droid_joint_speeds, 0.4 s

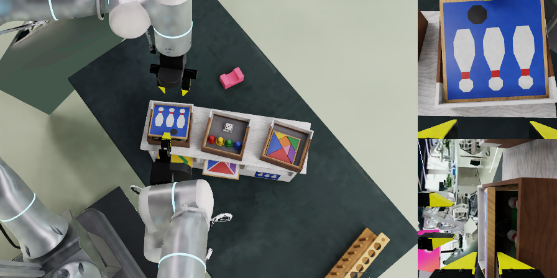R joints 50 -39 -24 113 135 73 -75, 489 82 222, 60 75 -29, -19 -22 -96, 12. L joints 4 -33 -22 81 40 -1 106, 596 190 250, -20 -21 -96, -71 70 0, 50. Camera 362 -313 1533, 17 23 -96, 81 -59 0

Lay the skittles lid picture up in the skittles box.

[0.00, 0.13, -0.02, 0.16, 0.01, -0.02, -0.08, 0.88, 0.00, 0.00, 0.00, 0.00, 0.00, 0.00, 0.00, 0.41]
